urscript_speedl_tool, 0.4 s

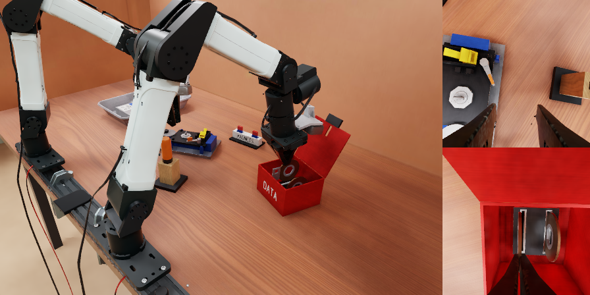R 162 424 682, 21 97 12, 43 1 -90, 3. L -134 397 855, 46 85 -27, -22 -18 -96, 35. Camera 521, 0 50 87, 100 0 0

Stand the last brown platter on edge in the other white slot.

speedl(in_tool([-0.001, 0.000, -0.001, 0.00, 0.00, 0.00]), a=5) # right
rq_move(255) # right
speedl(in_tool([-0.084, -0.024, -0.041, 0.30, -0.41, -0.49]), a=5) # left
rq_move(159) # left
